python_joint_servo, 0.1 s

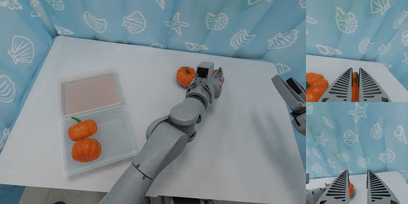R joints -129 -4 18 -155 33 -18 -1, 424 -302 203, 98 -1 -18, -6 -97 -25, 54. L joints 60 15 41 -104 -46 28 15, 571 -191 77, 68 -65 -33, -53 -76 38, 19. Camera 236 147 560, 41 -13 -90, -14 -99 7
right.servo_j([-2.247, -0.074, 0.320, -2.707, 0.569, -0.316, -0.022])
right.gripper.move(0.054)
left.servo_j([1.042, 0.257, 0.722, -1.820, -0.801, 0.487, 0.260])
left.gripper.move(0.019)

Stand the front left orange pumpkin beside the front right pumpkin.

left.servo_j([1.027, 0.253, 0.709, -1.833, -0.817, 0.517, 0.270])
left.gripper.move(0.039)
